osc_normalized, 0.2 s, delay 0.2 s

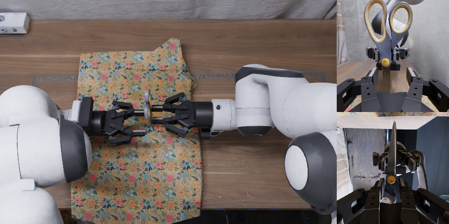R 509 60 207, 1 100 1, -100 1 -2, 25. L 498 102 179, -3 -100 7, -100 3 1, 50. Camera 35 32 1146, 46 -1 -89, -1 -100 0

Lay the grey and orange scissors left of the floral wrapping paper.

[0.002, 0.000, 0.000, 0.007, 0.000, -0.001, 1.00, 0.002, -0.033, 0.001, 0.000, 0.000, 0.000, -0.18]
